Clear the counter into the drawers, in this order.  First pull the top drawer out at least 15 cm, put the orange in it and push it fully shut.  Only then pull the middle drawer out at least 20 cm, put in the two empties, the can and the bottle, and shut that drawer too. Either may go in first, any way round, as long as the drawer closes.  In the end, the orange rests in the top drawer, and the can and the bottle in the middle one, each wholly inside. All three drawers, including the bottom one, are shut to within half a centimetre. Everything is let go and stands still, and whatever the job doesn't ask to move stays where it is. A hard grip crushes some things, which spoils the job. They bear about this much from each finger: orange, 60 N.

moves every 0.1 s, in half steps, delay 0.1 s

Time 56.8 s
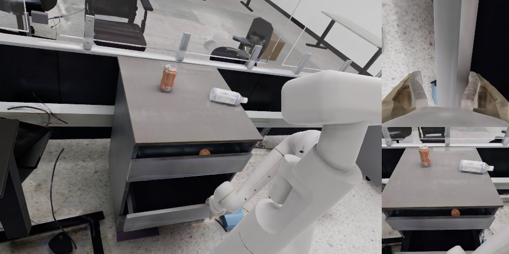C540 R609779414504595530529528408063e655633411

R512500467490500493500
R512502467490500493500
R512502464490500493500
R512500464489500495500
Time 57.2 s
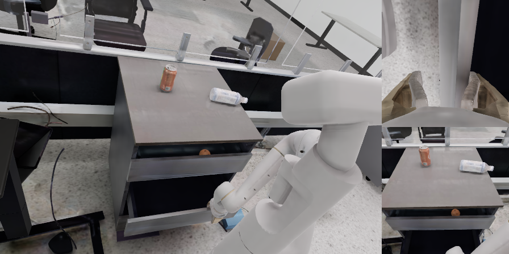C540 R611779408508597523529520406063e654632410

R513500466489500495500
R512500467490502493500
R512500470490502493500
R512500467490500493500
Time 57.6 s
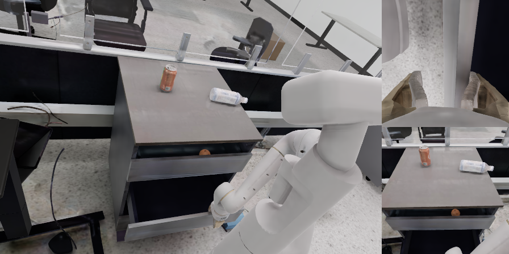C540 R612779402512598516529512405063e653632410

R512500467490500493500
R512500467490500493500
R510500469490500493500
R512500467489500495500
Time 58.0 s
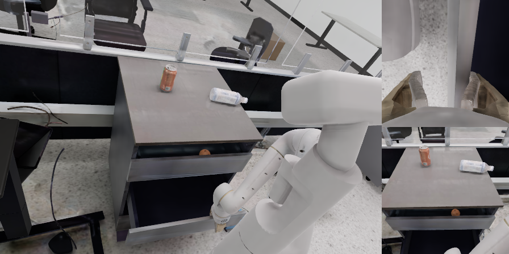C540 R614778396516598510529505404063e652632411

R512502464489500495500
R510502469491502495500
R512500470491500495500
R512500470490500493500
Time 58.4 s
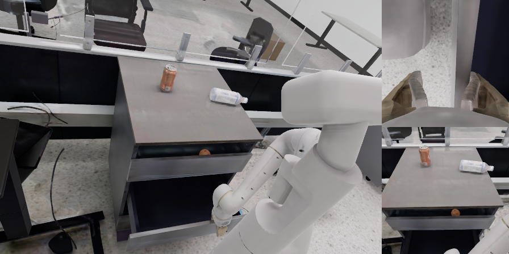C540 R616778391520598504528498404063e651633412

R512500467490502493500
R510502471491500495500
R505490486494500497500
R503478497
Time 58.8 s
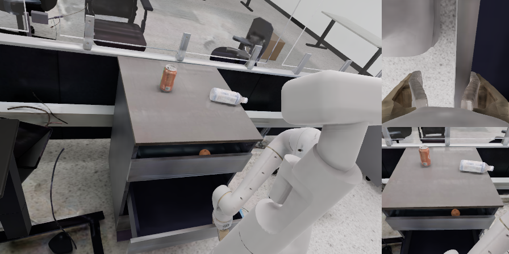C540 R618778386523597498528491404063e650632412

R500476506
R497474509
R497470509
R496468510
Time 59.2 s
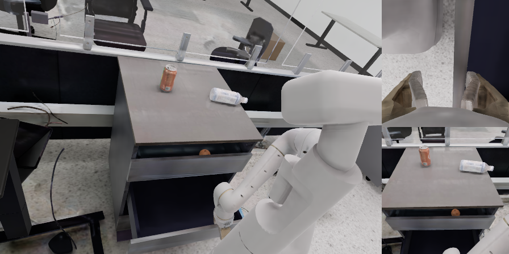C540 R617773387523597497528491404063e651628407

R498470511
R497476509
R499476507
R499472507
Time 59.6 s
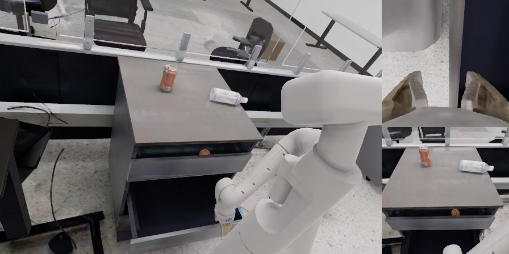C540 R617768388523597497528491404063e653622400

R497474509
R497486506
R499494501
R501498499
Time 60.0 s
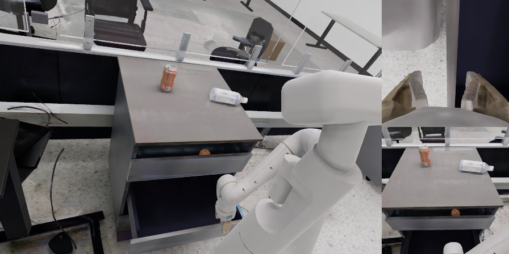C540 R616765390523597498528491404063e654619396

hold
R497488503500498500505
R493476504500494500505
R492470509503494500500
R493472510
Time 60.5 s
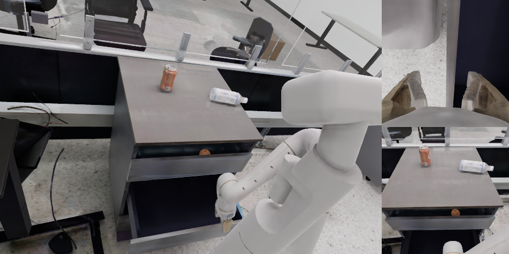C540 R615761390523597498531491405067e654617393

R493472507503496500500
R493472507503494500500
R492470509503494500500
R492470509503494500500
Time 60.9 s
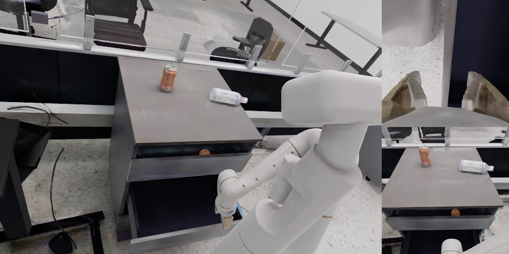C540 R613756392523597500535492407067e654614387

R492470509503494500500
R493470507503494500500
R493470507503496500500
R495478506
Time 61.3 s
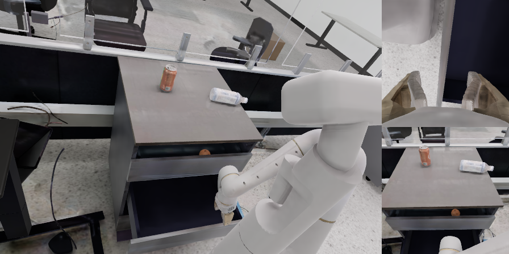C540 R612751393523597503540493408067e654610381

R495478506503496500500
R493474504501494499500
R493470507503494500500
R490472507501494501500
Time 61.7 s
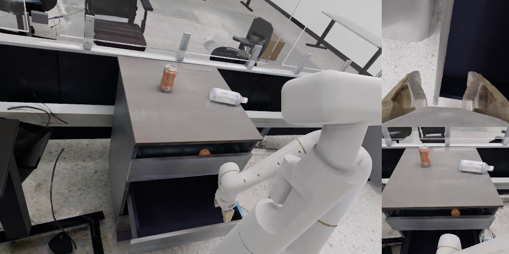C540 R610746394523597504544494410067e654608376

R493472507503496500500
R493470507503496500500
R492470506503494500500
R492470506503494500500
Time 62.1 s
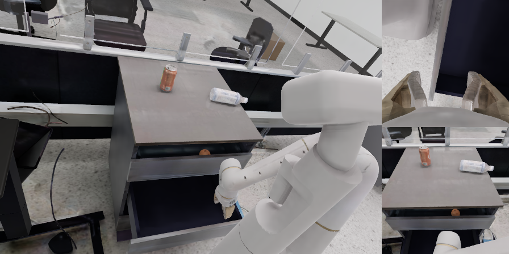C540 R608741396522597506547495412067e655606370

R492472506503494500507
R493470507503494500507
R493470507
R493470507501496499500
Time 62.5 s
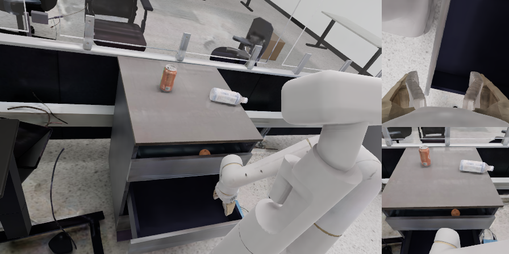C540 R606735397522597508552496414074e654604364

R493472507501494499500
R493472507503494500500
R495472506501496501500
R495470506501496501500
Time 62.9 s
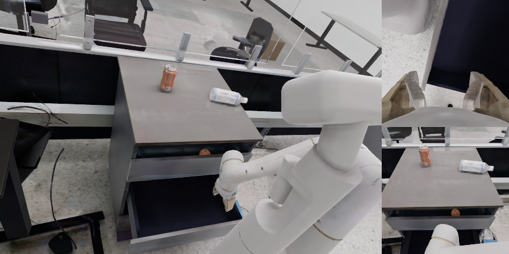C540 R604730399521597510556497417074e654602360

R493470507503496500500
R493470507503494500500
R493472507501494499500
R495472506501496499500
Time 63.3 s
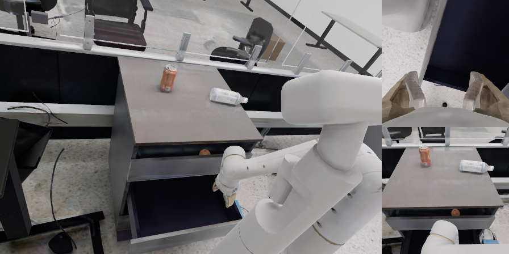C540 R602724400521597512560497420074e654601355

R492472506503494500500
R492470506
R495470506503496500500
R495472506501494501500
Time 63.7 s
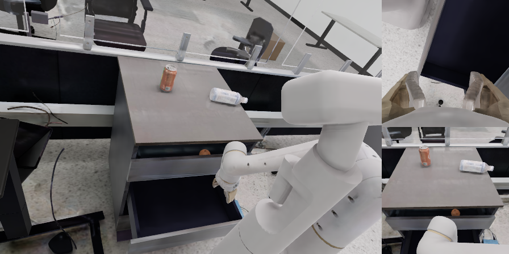C540 R600718402520597514564498423074e654600351

R495472506500494500505
R493472507501496499505
R492472506503496500500
R490472505503494500500
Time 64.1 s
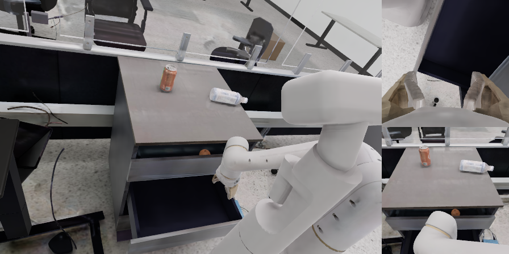C540 R598713403519597516567499426078e653599348

R492470506503494500500
R492472506500494500500
R495472506500496500500
R493472504503496500500
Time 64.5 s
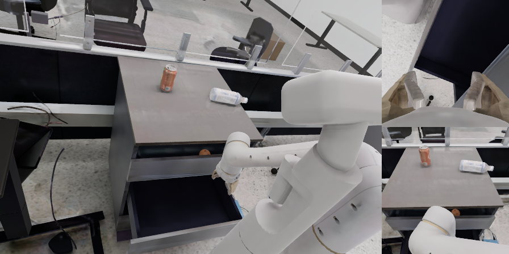C540 R597708405518597517571499429078e653599345

R492472506503494500500
R492472506503494500500
R492472506501494501500
R493470504500494500500
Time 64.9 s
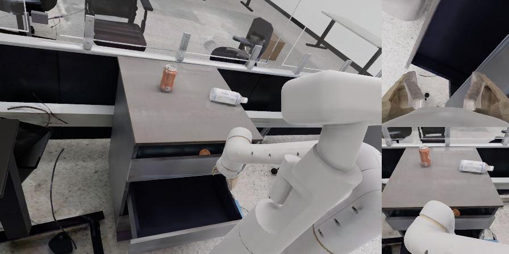C540 R595702406517597520574501433078e653598342

R493470504501496499500
R492472506503494500500
R489472506503494500500
R492472506501494501500
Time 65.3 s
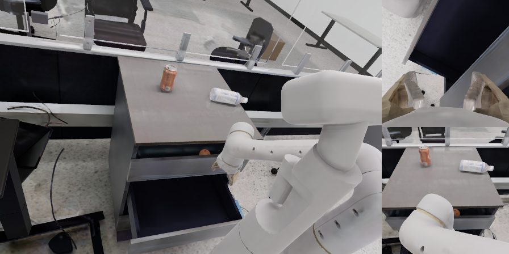C540 R593696407516596521577501436078e653598340

R490474505500494500505
R492472506503496500505
R489472506503494500500
R492472506503492500500
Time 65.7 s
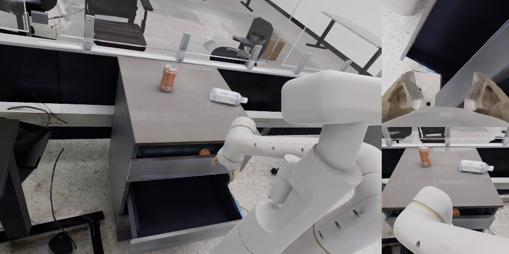C540 R591691409515596523580502439082e653598340

R492472506500492500500
R492470506500494500500
R489472506501494501500
R490474505503494500500
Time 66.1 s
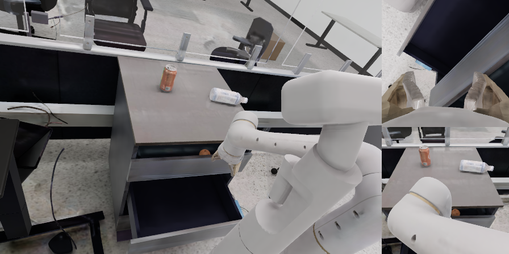C540 R589685411513596524583503444082e653598339

R489474506503494500500
R489474509503494500500
R489474512501494499500
R488474510500492500500
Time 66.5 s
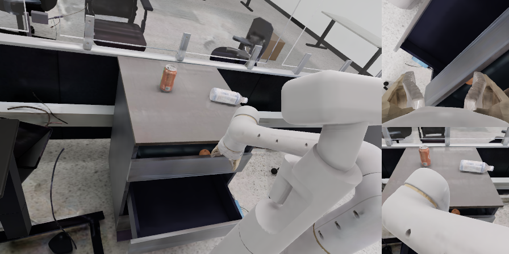C540 R587680412513596526585503447082e653598340

R486478509501492501500
R489478509501494501500
R489476512501492499500
R489476512501492499500
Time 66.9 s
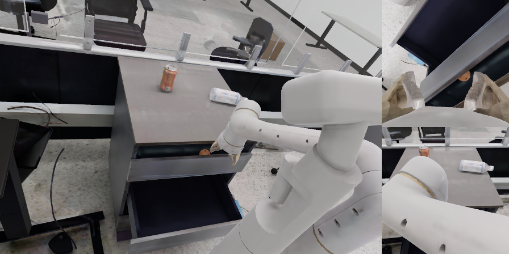C540 R585675415511596528588504452082e653598342

R485480513503494500507
R485482516503494500507
R485484516503494500500
R486484517503494500500
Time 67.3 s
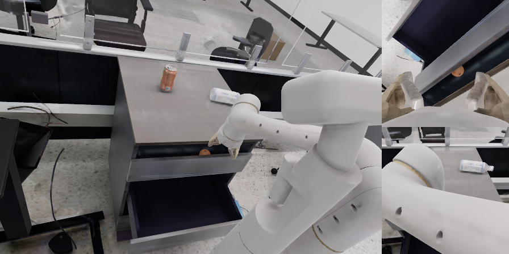C540 R582671418510595530590505456089e653598346

R485482519501494499500
R484482518501494499500
R482484516503492500500
R485484516503494500500
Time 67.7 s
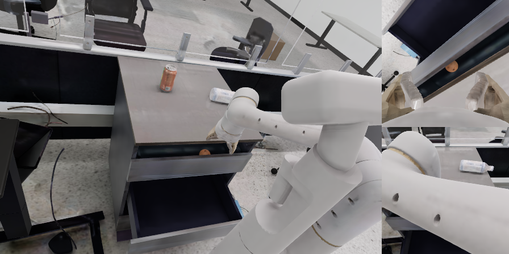C540 R579667421509594532592505461089e653599351

R485488519503496500505
R484490520503494500505
R484492520504494498500
R484492523504496498500
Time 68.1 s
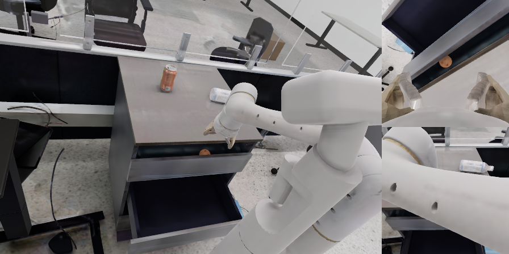C540 R576664426508593535593506464093e652599356

R482492522503496500500
R482492522503496500500
R482492522504494498500
R484492520503494497500
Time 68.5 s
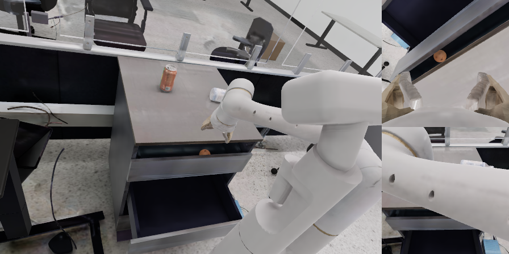C540 R573662431507592538594506467093e651600362

R484494520503496497505
R481496523503496500505
R481496523503496500500e489496520
R484496523504496498500e488494519
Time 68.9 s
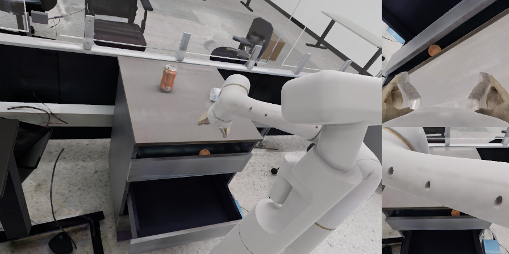C540 R571661436508591540595506469098e649601367

R475490518506492500500
R477490519506494500500
R481494523504496498500
R482498522501496499500
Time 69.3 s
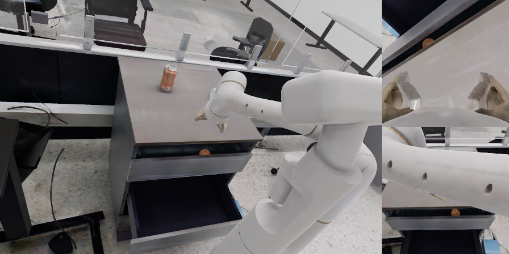C540 R566659440507589544596506473098e647600371

R484498523503494500500
R484496523504496498500
R482496525504496498500
R481496523503496500500
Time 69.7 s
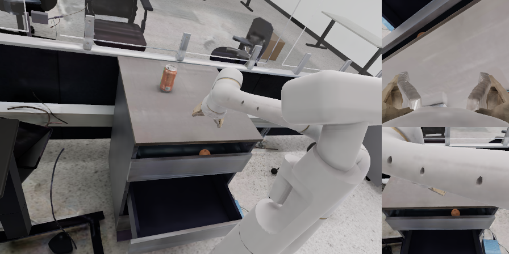C540 R563658445506588547597506476098e645601376

R484496523503496500500
R484496523504496498500e485494513
R482496522504496498500e483494512
R475490515504492498500
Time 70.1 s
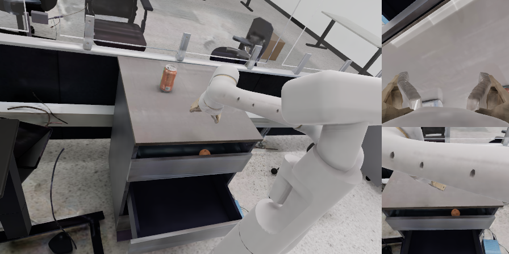C540 R560658451506587549597506478098e642601380

R477490519503494500509
R482494525503496500509
R484498523504496498505
R484496523504496498500
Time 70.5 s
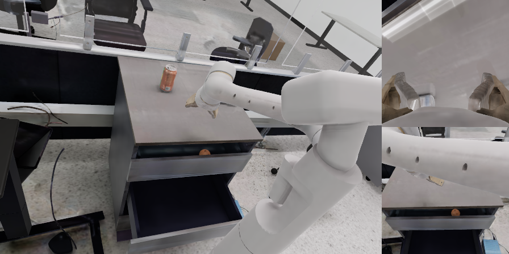C540 R557656455504585552598506482106e640602383

R481496523504494498500
R482496522
R482498522503496500500
R484498523504496498500e485494508
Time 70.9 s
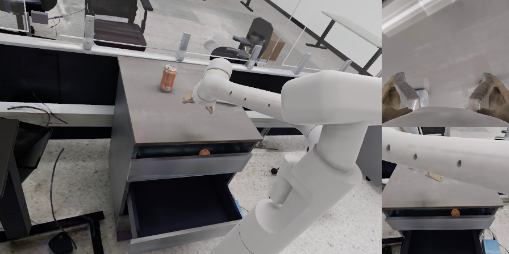C540 R553655460503584554599506485106e637602386

R482496525504496498500e483494506
R475488518506492500505
R477490519504494501505
R482494522503496500500
